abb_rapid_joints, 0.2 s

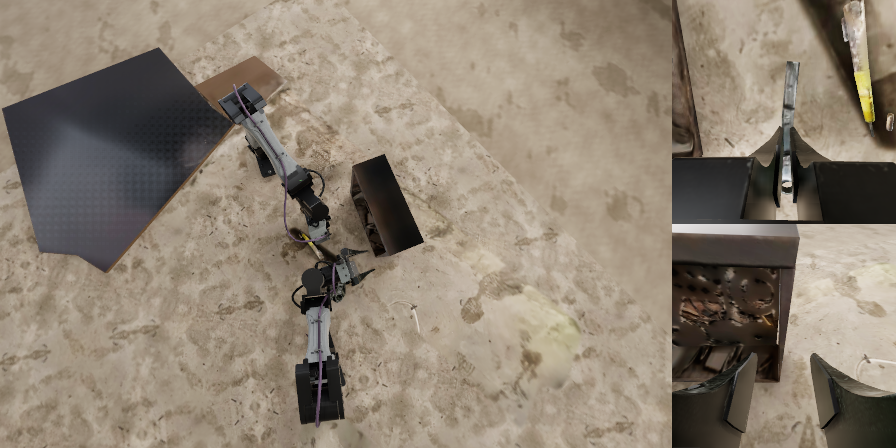R joints 78 85 30 54 76 1, 223 -142 192, 100 3 0, 3 -100 0, 55. L joints -71 96 54 -15 0 19, 134 49 55, 18 -52 -84, -98 -6 -17, 6. Camera 106 -180 1070, 7 20 -98, 95 -32 0
T_ROB_R: MoveAbsJ [78.1,84.7,29.6,53.8,76.3,0.9], vmax, fine, tool0;
T_ROB_R: g_MoveTo 55.1;
T_ROB_L: MoveAbsJ [-70.8,95.9,54.4,-15.3,0.4,18.6], vmax, fine, tool0;
T_ROB_L: g_MoveTo 6.2;

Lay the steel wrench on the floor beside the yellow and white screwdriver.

T_ROB_R: MoveAbsJ [78.1,84.7,29.6,53.1,76.1,1.0], vmax, fine, tool0;
T_ROB_R: g_MoveTo 54.5;
T_ROB_L: MoveAbsJ [-70.8,98.2,52.1,-10.9,0.4,18.5], vmax, fine, tool0;
T_ROB_L: g_MoveTo 0.0;
